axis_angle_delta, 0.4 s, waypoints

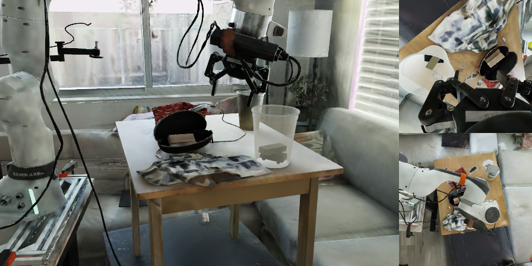R 537 -119 154, -16 22 -96, -91 35 23, 88. Camera 389 -972 327, 8 95 -29, 100 -8 0

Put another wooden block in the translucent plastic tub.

position: -8.6 5.0 -5.6; rotation: 0.52 -0.20 0.83 33.5
